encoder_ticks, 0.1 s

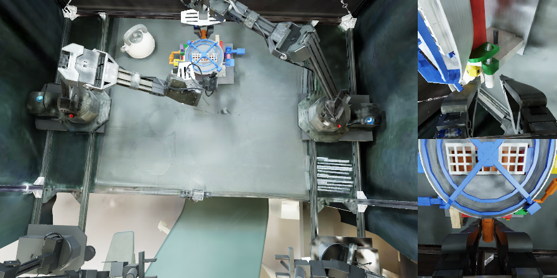R joints -31 43 -46 2 93 57, 267 8 125, -1 -1 -100, -6 100 0, 14. L joints -2 28 4 40 87 -24, 130 106 91, 65 33 -68, -71 -3 -70, 28. Camera -291 -28 1016, 18 0 -98, 4 -100 0
1697,2541,1523,2066,3102,2696,14,2031,2362,2090,2501,3042,1773,28

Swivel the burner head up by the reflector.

1697,2541,1523,2066,3102,2696,28,2031,2362,2090,2501,3042,1773,28
